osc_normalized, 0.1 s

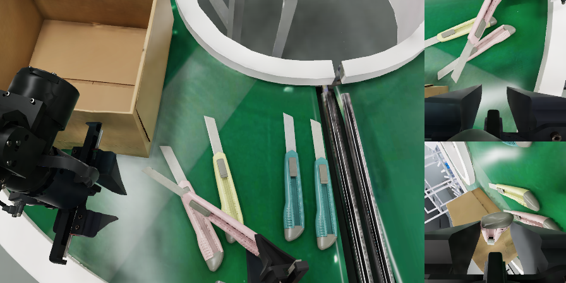R 348 -70 86, 84 41 -36, -48 23 -85, 36. L 368 131 165, 0 -35 -94, -100 2 -1, 31. Camera 266 -15 698, 37 5 -93, 13 -99 0

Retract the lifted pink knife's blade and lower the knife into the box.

[0.010, 0.051, 0.015, -0.039, -0.112, 0.092, 0.51, 0.000, 0.000, 0.000, 0.000, 0.000, 0.000, 0.29]
